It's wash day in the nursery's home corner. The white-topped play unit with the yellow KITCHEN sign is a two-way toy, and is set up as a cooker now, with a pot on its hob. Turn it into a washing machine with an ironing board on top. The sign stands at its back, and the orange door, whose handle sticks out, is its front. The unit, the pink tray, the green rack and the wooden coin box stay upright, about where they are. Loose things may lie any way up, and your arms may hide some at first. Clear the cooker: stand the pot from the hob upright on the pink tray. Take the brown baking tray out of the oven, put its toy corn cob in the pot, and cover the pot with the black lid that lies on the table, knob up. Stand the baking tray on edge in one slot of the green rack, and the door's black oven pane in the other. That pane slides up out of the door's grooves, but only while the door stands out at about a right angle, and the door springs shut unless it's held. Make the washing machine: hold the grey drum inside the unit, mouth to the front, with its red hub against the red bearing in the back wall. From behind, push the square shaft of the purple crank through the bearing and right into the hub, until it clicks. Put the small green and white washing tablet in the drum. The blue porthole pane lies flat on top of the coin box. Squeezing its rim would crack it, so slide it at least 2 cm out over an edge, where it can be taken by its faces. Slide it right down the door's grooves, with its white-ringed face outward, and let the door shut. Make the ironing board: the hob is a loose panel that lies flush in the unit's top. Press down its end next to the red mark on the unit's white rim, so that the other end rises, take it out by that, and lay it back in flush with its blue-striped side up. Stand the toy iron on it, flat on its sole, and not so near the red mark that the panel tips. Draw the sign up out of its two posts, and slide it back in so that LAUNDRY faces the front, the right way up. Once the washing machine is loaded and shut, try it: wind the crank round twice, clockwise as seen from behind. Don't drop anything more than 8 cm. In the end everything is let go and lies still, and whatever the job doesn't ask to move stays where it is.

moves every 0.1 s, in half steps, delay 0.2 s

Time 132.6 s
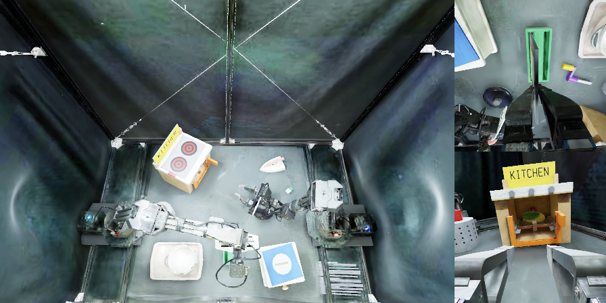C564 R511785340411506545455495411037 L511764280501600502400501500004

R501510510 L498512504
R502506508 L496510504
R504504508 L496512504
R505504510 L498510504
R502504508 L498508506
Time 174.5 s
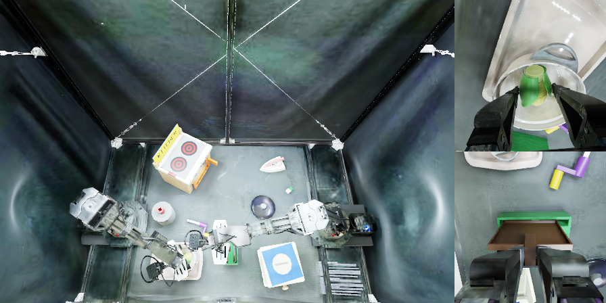C564 R500771276509600501501501400012 L456801265501600499453501588049

R500506502
R500508500
R500504500
R500506500
R500508502
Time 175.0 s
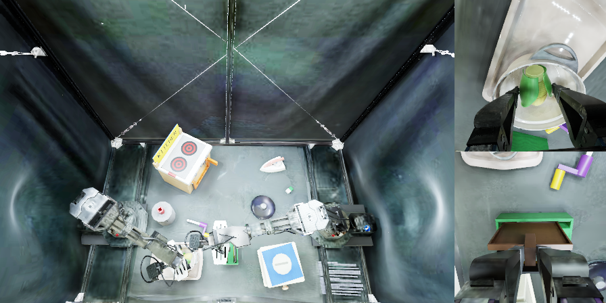C564 R500774276509600501501501400012 L456801265501600499453501588049

R500506500
R500506502
R500510502
R500506502
R500506500
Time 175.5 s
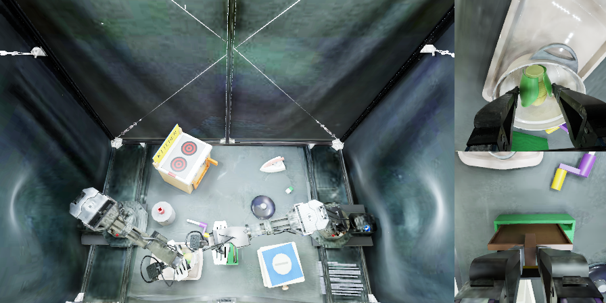C564 R500777276509600501501501400012 L456801265501600499453501588049

R500508500
R500506500
R500510502
R500500500
R500500500
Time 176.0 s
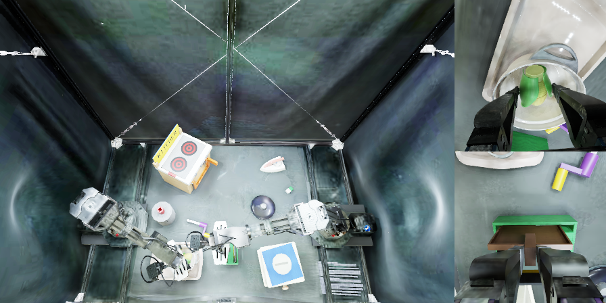C564 R500778276508600500501500400012 L456801265501600499453501588049

R500498502
R500496502
hold
R500496500500500500514 L500500500500500500514
R500496500 L500498500500500500511
R498494502500500500516 L500480500500500500507
R498496500500500500506 L500460500
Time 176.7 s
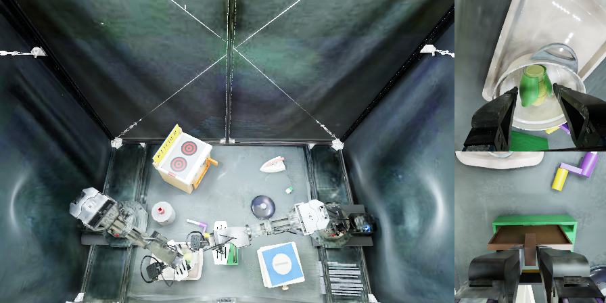C564 R501778277509600501501500400023 L456801265501600499453501588059

R498476500 L504426498
R496456498 L508402496
R502438506500500504500 L501402510498484498500
R509426514498500508500 L493414526498470498500
R528442529499498516500 L483434549500450496500
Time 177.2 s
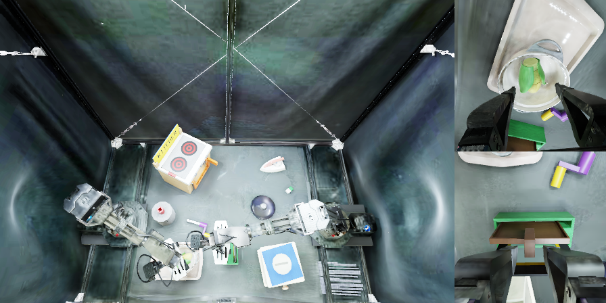C564 R501774277510599501501501400028 L454788266500600500451500587059

R543460548497496522500 L478446569500434496500
R557484563497494526505 L468458580500426498500
R564496575497496526505 L464466584500424500500
R572506580497496528507 L462468584500426500500
R578512582500494530500 L462468582500426500500
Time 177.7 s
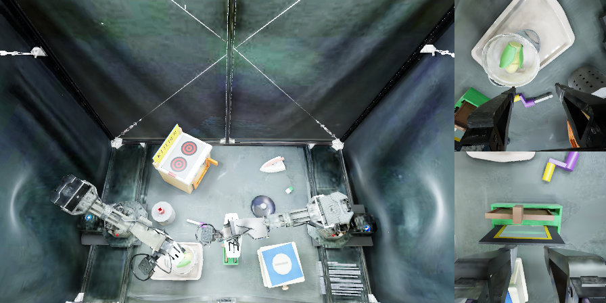C564 R511766285495600499505499400032 L448776280501600500416501555059

R585522586498494532507 L460468582500424500500
R589528585498494532505 L462468582500424500500
R595540593498496534507 L462468582500424500495
R597550595496496534505 L460470582500426502495
R595558591496496532505 L460470582500426502500
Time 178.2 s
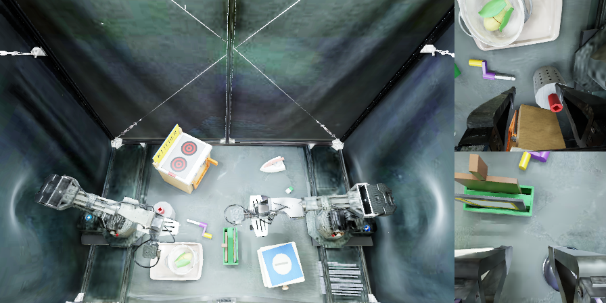C564 R530769302470595496512500401042 L439768297502600501400502500058

R593562587496498530500 L460470580498424502500
R582562576493500526500 L468484568498436502500
R572560566493504522500 L477496553500450500500
R551560547491506517500 L489522529500472500500
R534560534491504511500 L497544514500488502500
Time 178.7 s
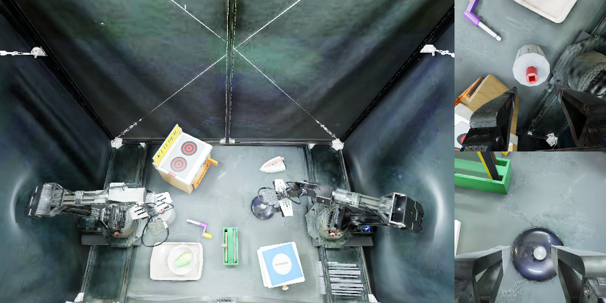C564 R549779321447585493519504402046 L430763313501600501412502452055

R507562516490504505500 L500536506
R490566503492506498500 L502520504
R490548497492504496500 L502508504
R498532494494502494500 L502506504
R504522496494500494500 L502506504
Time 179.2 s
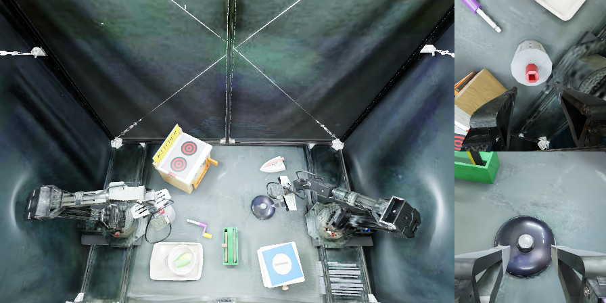C564 R550788325441581493517504402046 L429768314502600501414502448055

R504520496494500494500 L502506504
R504518494494500494500 L502506504
R504518494496500496500 L502504504
R504516496496500496500 L502504504
R504518496496500494500 L502506504
R506518494494500494500 L502504504
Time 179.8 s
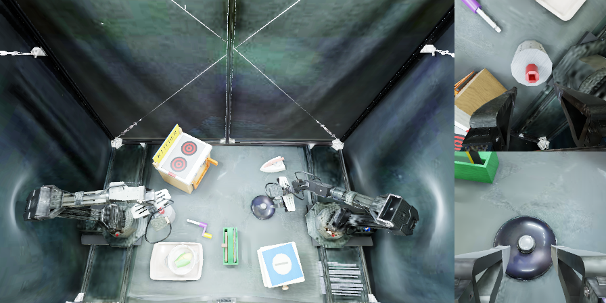C564 R550788325441581493517503402046 L429768314502600501415502448055

R506518494496500494500 L502504504
R504516496496500494500 L502504504
R504516496494500494500 L502504504
R504516496494502496500 L502504504
R504516496494502496500 L502504504
R504516498496502496500 L502502502
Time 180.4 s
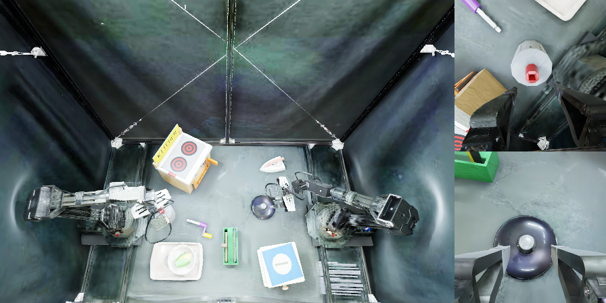C564 R550789325442581492517503402046 L429768314501600501415501448055

R506518496496500494500
R506516496496500494500
R506516496496500494500
R504516496496500496500
R504516496494500496500
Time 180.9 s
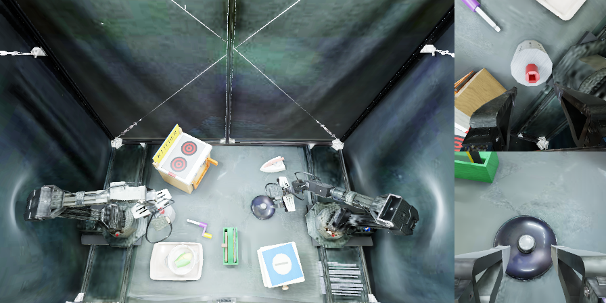C564 R550789325442581493517504402046 L429768314501600501415501448055

R504516496494500496500
R506516496494500494500
R506518498496502494500
R506518498496500494500
R506516498496502494500
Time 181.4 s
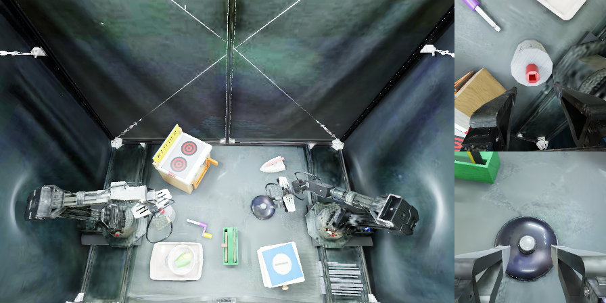C564 R550788325441581492518503402046 L430769314500600501415501447055

R506516498496502494500
R504516498494502494500
R504516496494500496500
R504516496494500496500
R504516498496502494500
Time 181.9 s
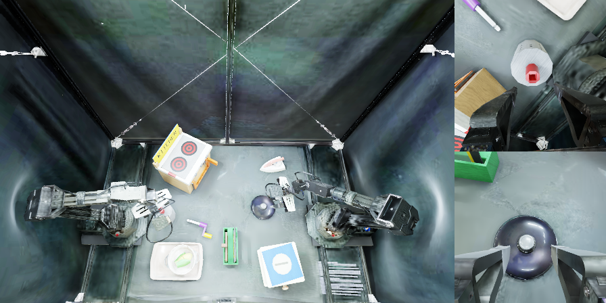C564 R550789325442581492517503402046 L430769314500600501415501447055

R504516498496502494500
R504518498496500494500
R504516496496500496500
R504516496496500496500
R498534492494500494500 L502516500500502498500
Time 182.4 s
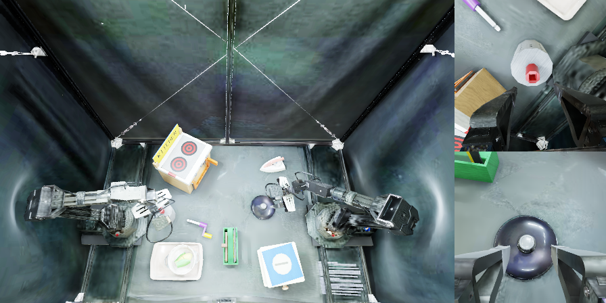C564 R550789325442581493517503402046 L430769314500600501415501447055

R493552490492500492500 L500532498500506500500
R489564487492500492500 L496544498
R487564487492502492500 L492548498498506504500
R493550488492502492500 L492536498
R495544490494502494500 L492532498
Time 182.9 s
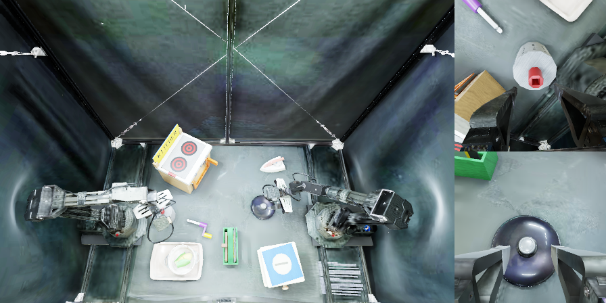C564 R547795325442581491517502402046 L431773314502600501414502448055

R495544490496502494500 L490532499
R495544490496502494500 L490532499
R499540490494500494500 L490528499
R501536490494500494500 L490526501
R502534492494502494500 L490524499
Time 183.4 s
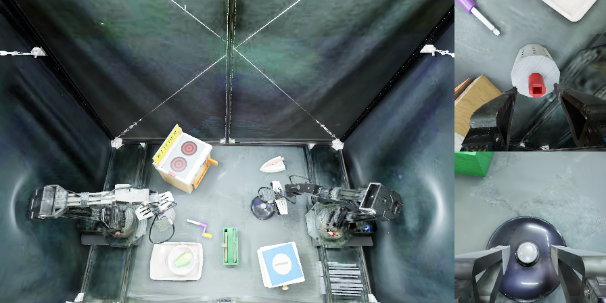C564 R544800324442581491517502401046 L431778314502600501414502448055

R504528492496500494500 L492516498
R508522492496500494500 L490512499
R506512494 L490510499
R504506496498500496500 L490510499
R502502498500498498500 L490510499
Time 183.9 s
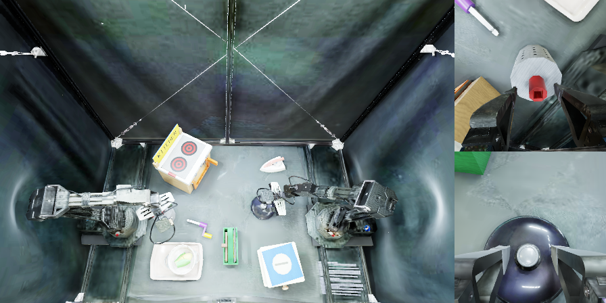C564 R544802324442581491516501401046 L431780315502600501414502448055

L490510499
R502508498 L490508499
R504512496 L490508499
R502510496 L490510499
R502510496 L490508499
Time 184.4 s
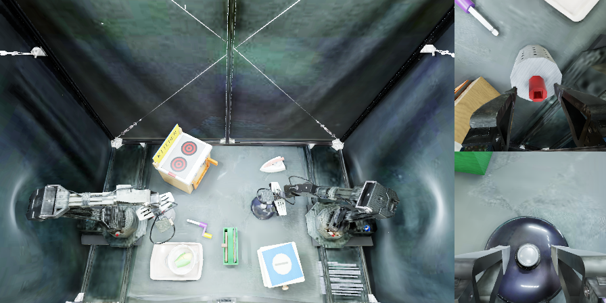C564 R544801324442581492517502402046 L431780314502600501414502448055

R502510496 L490508499
R502510498 L488510499
R502510498 L490510499
R502510498 L490508499
R502510498 L490508499
R502510498 L490508499
R502510498 L490508499
R502510498 L490508499
R502510498 L492506498
R502510498 L496504500
R502506498
R502506498
R502506498
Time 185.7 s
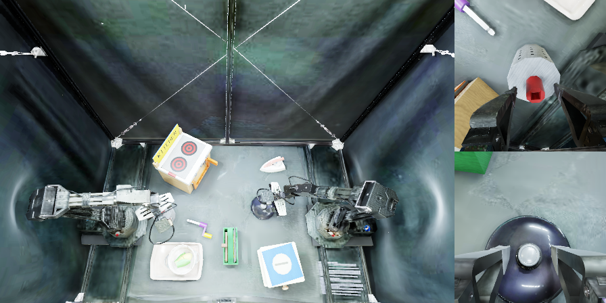C564 R544802323443581491517502402046 L430781314501600500414501449055

R502506500
R502506498
R502506498
R502506500
R502506500
R502506500
R502506500
R502508500
R502508500
R500506500
R502504500
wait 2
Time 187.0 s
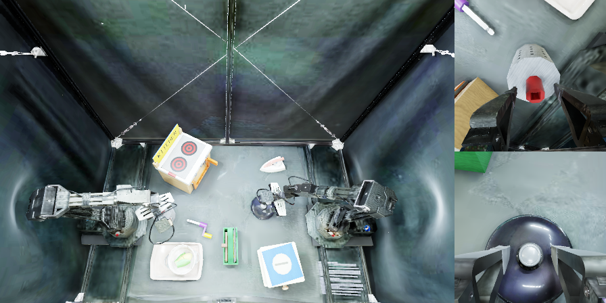C564 R544803323443582491517501402046 L430781314500600500414501449055

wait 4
R502502500498502498460 L500500500500500500460
R502502500498502498460 L500500500502500500460
R502500500500502500468 L500500498500500500460
R500500500500500500476 L500500498500500500476
R500500500500500500476 L500500498500500500476
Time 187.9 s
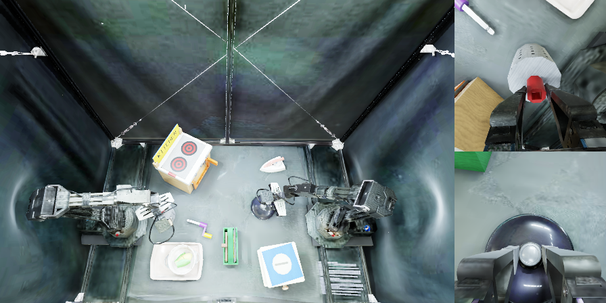C564 R544803323443582491517501401025 L430781315500600501414501449026

R500500500500500500476 L500500498500500500476
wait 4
R502472500
R502444500
R490426503
R478420509
R431440518
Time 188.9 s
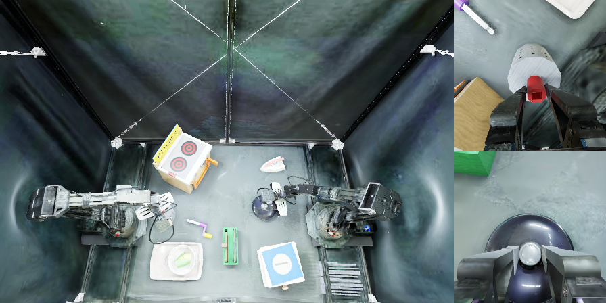C564 R545798322444582490516499401025 L430781315500600501414501449026

R387458520504496502490
R358472511504494502490
R350474502504496504490
R349472492
R349468484502496504490
